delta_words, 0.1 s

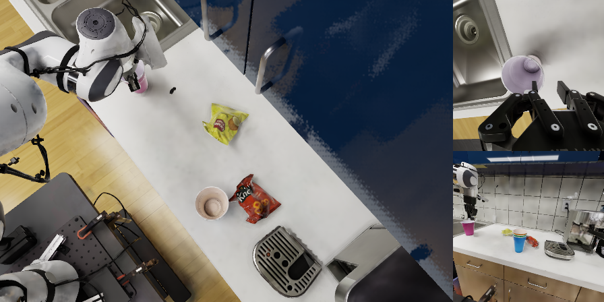R -276 867 462, -9 98 19, 40 21 -89, 37. Camera 1029, 0 96 26, 100 0 0

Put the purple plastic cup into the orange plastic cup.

R right 3 near 1 tipnear 1 cw 1 close 1
